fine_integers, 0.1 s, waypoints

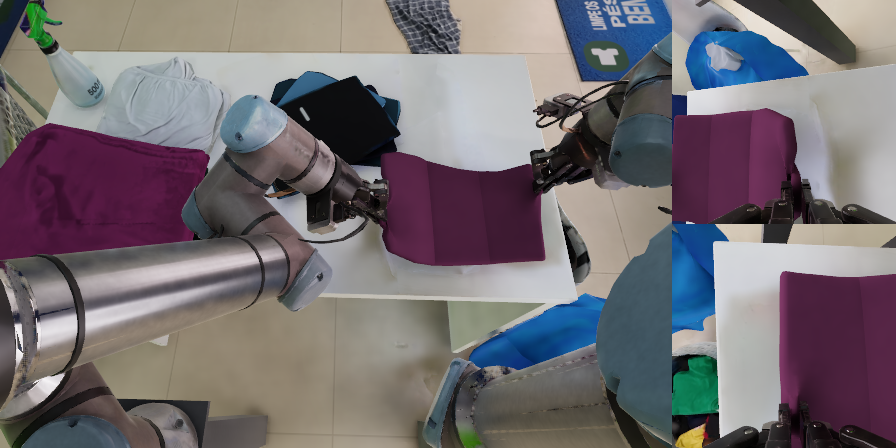R 460 -359 96, 1 14 -99, 3 99 14, 10. L 392 -59 99, 0 -59 -81, 0 81 -59, 9. Camera 76 -3 749, 41 3 -91, 3 -100 -2
45968,-35913,9583,520,31296,2216,955,39195,-5880,9855,-66,-29851,9784,906

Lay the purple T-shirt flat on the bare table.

45793,-36117,8484,492,31301,2219,26,38976,-6083,8758,-313,-29862,9769,0
